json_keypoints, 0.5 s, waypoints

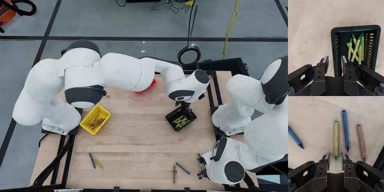R -285 -314 31, 2 0 -100, 33 -94 1, 23. L 60 -191 103, -1 11 -99, -87 -49 -5, 28. Camera -312 4 1016, 44 1 -90, 1 -100 -1
{"right": {"points": [-287.3, -313.0, 150.9, -292.4, -293.3, 30.7, -278.2, -333.8, 31.2]}, "left": {"points": [60.7, -204.7, 222.4, 39.2, -203.0, 101.9, 80.9, -179.5, 104.4]}}

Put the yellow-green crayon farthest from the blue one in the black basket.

{"right": {"points": [-289.1, -312.4, 142.2, -295.9, -292.3, 22.1, -281.8, -332.9, 22.2]}, "left": {"points": [143.4, -203.0, 209.4, 124.0, -211.0, 88.8, 167.1, -190.1, 90.0]}}
